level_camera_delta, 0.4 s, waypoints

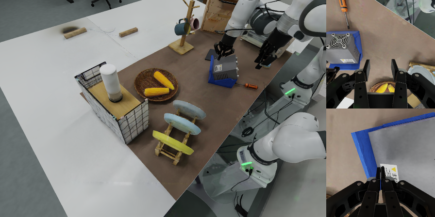R 413 593 804, -2 100 1, 89 2 -45, 4. L 489 436 567, -3 100 2, -26 1 -96, 45. Camera 743, 6 83 55, 100 -8 0

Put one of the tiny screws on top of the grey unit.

R500507498499500500496 L500500500500500500499
